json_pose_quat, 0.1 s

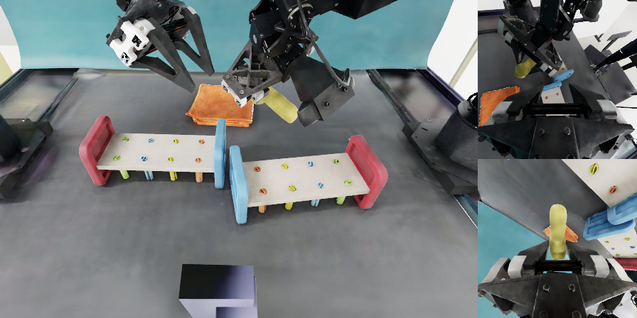R 44 -52 152, 57 3 -82, -54 77 -34, 37. L -20 50 207, -34 -68 -65, -93 34 13, 60. Camera -392 7 398, 72 -3 -70, -3 -100 2
{"right": {"position": [0.044, -0.052, 0.152], "rotation": [0.283, -0.327, 0.897, -0.088], "gripper": 0.037}, "left": {"position": [-0.020, 0.050, 0.207], "rotation": [0.374, 0.542, -0.729, 0.188], "gripper": 0.060}}

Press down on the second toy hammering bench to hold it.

{"right": {"position": [0.083, -0.031, 0.140], "rotation": [0.302, -0.365, 0.873, -0.118], "gripper": 0.000}, "left": {"position": [-0.009, 0.071, 0.220], "rotation": [0.363, 0.564, -0.709, 0.219]}}
